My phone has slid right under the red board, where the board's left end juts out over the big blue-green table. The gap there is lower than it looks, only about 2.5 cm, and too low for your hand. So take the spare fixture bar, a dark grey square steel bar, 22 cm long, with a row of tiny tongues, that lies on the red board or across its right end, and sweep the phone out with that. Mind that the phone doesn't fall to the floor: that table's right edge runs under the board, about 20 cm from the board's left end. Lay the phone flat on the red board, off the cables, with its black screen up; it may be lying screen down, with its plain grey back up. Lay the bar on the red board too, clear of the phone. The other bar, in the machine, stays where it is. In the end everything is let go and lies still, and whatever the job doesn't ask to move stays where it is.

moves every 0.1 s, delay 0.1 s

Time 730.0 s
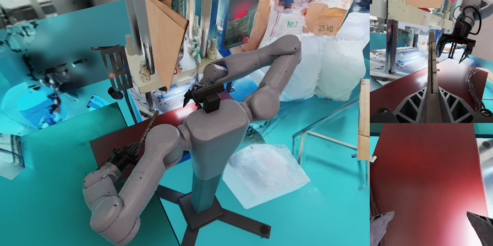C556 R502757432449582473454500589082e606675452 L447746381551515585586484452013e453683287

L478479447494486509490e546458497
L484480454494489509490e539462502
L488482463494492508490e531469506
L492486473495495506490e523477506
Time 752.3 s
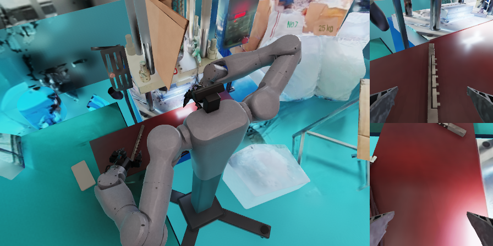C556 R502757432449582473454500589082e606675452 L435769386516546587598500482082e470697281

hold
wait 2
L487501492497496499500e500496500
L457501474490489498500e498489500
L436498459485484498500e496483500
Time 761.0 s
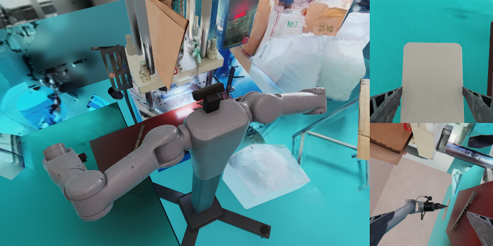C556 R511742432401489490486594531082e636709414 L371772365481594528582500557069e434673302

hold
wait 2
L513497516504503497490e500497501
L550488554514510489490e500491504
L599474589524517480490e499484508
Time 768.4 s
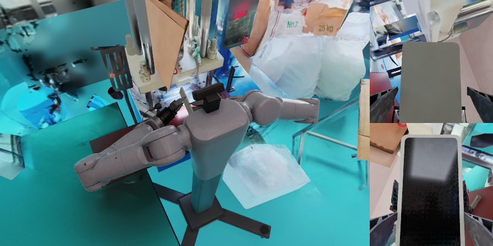C556 R502741432401489490486594531069e633722410 L500739438572488568514406469082e415713334

hold
L497501498
L494501495
L493501494
L494502494
L496502495
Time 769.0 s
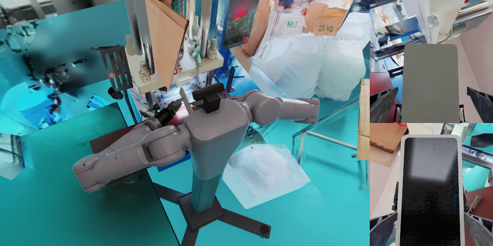C556 R502741431401489490486594531069e633722410 L497738437572488568514406469082e415711333

L497503495
L497502495
L495499493
L493495492
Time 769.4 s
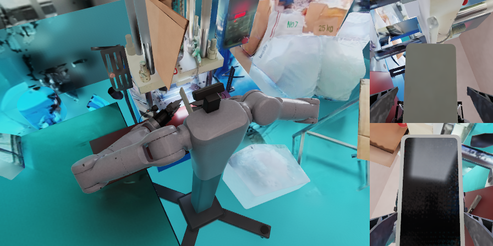C556 R502741431401489490486594531069e633722410 L496739435572488568514406469082e415709331

L492493491
L494495495
L498498498
hold
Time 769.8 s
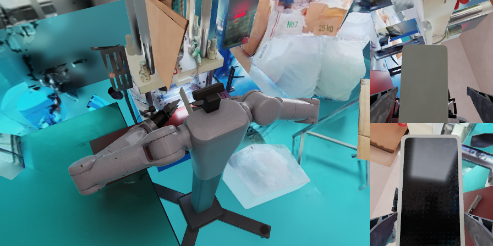C556 R502741431401489490486594531069e633722411 L493737433572489568514406469082e415705329

hold
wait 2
R501502500502499499490e501498502
R504507498508497495490e502490508
R509515498517493491490e504478517
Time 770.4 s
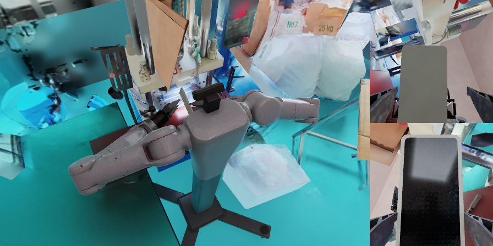C556 R502742431401490488487593534069e633720412 L493736433572489568514406469082e415705329

R516522499525488486490e504467525
R523529503531485482490e503456529
R530532508535482480490e500447531
R537533515538479478490e495441530
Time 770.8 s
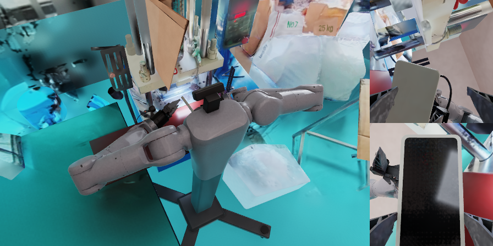C556 R509752430406518471495576565069e634706421 L493736433572489568514406469082e415705329

R543531524539477476490e489436528
R547524537540476476490e485434522
R549520538536475475490e479437519
R549513542533477476490e477441512
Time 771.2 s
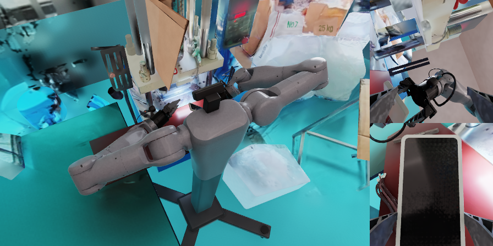C556 R527764439432565466485533593069e630682431 L493736433572489568514406469082e415705329

R542502545529479478490e476447507
R535496541524483481490e477456504
R525494534518487486490e481467501
R515494522511492491490e488481500
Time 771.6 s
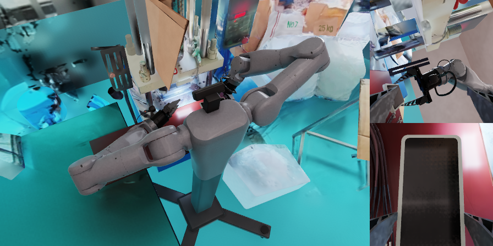C556 R544766455463591481463504593069e621663434 L493736433572489568514406469082e415705329

R505496511505497496490e495492500
R500498504
R499499502
R500499502
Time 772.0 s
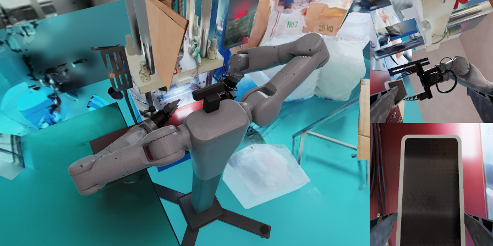C556 R546765459469594485458500591069e619659434 L493736433572489568514406469082e415705329

R500499502
R500500502
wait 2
R500505501
R500509501
R500511500
R499510500
R499509500
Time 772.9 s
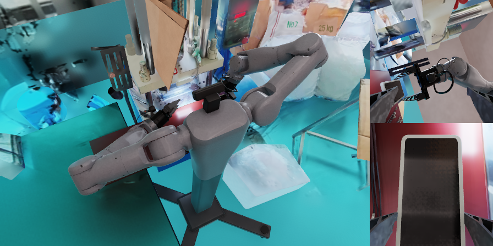C556 R547769459469594486459500591069e618661436 L493736433572489568514406469082e415705329

R499508500
R499507500
R499506500
R500506500
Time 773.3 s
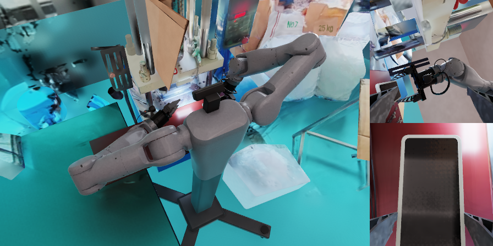C556 R546772459469594486458500591069e618662437 L493736433572489568514406469082e415705329

R500505500
R499504500
R498503500
R499504500
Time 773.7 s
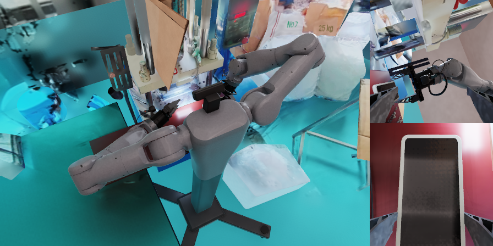C556 R547773459469594486458500591069e617663438 L493736433572489568514406469082e415705329

R499504500
R499504500
R499504500
R499505500
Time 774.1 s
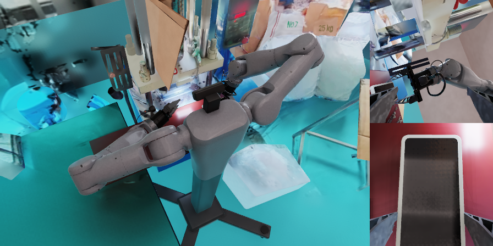C556 R547775459469594486458500591069e617664439 L493736433572489568514406469082e415705329

R499504500
R499504500
R499504500
R500504500
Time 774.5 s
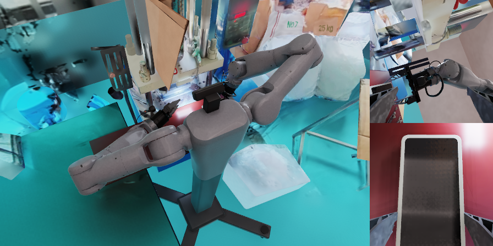C556 R547777459469594486458500591069e617665440 L493736433572489568514406469082e415705329

hold
hold
hold
hold
R499499500500501501515
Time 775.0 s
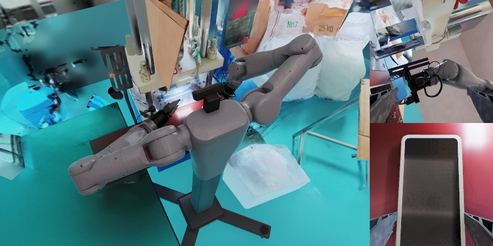C556 R547778459469594486458500591069e617665440 L493736433572489568514406469082e415705329

R499499500500501501515
R500500500500500500510
hold
hold
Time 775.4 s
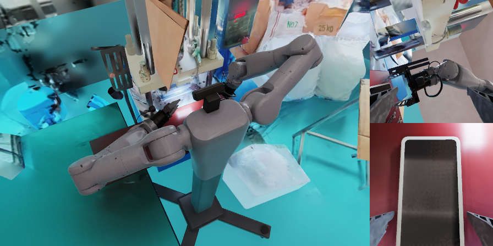C556 R546778459469594486459500591082e617665440 L493736433572489568514406469082e415705329

hold
R500494500
R500488500
R500485500
R500485500
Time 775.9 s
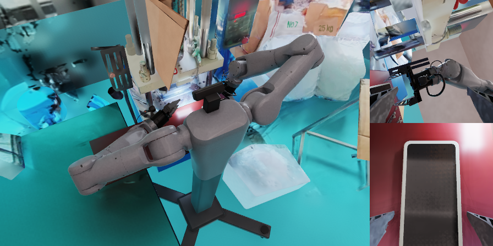C556 R546775459469594486459500591082e617664439 L493736433572489568514406469082e415705329

R500490501
R500490501
R501487500
R500485500
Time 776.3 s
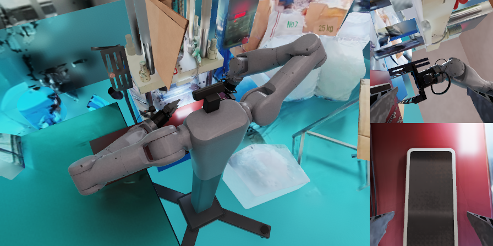C556 R546770459468594486459500591082e618662436 L493736433572489568514406469082e415705329

R500485500
R501490500
R501496501
hold
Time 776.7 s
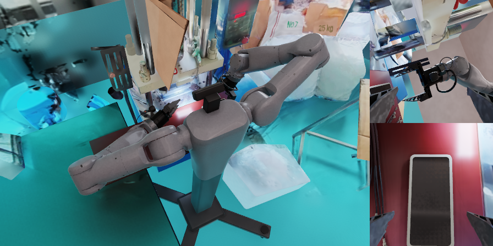C556 R546765459468594486459500591082e619659434 L493736433572489568514406469082e415705329

hold
hold
hold
hold
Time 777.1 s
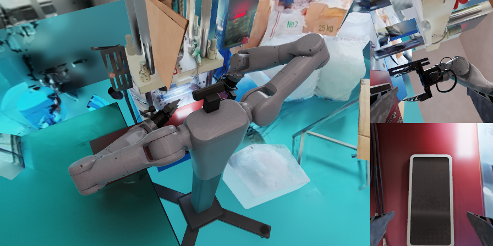C556 R546765459468594486459500591082e619659434 L493736433572489568514406469082e415705329

hold
hold
hold
hold
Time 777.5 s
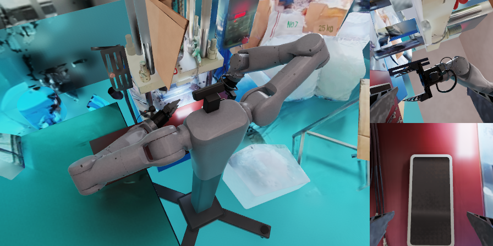C556 R546765459469594486459500591082e619659434 L493736433572489568514406469082e415705329

hold
hold
hold
hold
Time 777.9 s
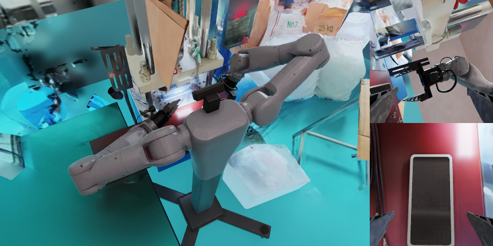C556 R546765459469594486459500591082e619659434 L493736433572489568514406469082e415705329

done
